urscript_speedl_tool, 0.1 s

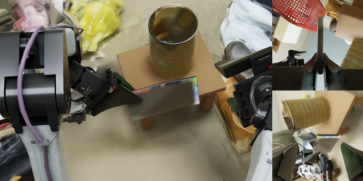R 193 641 367, -12 59 80, 39 77 -51, 87. L -2 744 381, 75 62 -23, -4 40 92, 10. Camera 996, 0 88 48, 100 0 0

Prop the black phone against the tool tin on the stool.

speedl(in_tool([0.054, 0.014, -0.005, -0.05, 0.18, 0.12]), a=5) # right
rq_move(0) # right
speedl(in_tool([-0.074, 0.060, 0.027, -0.06, 0.32, 0.15]), a=5) # left
rq_move(255) # left
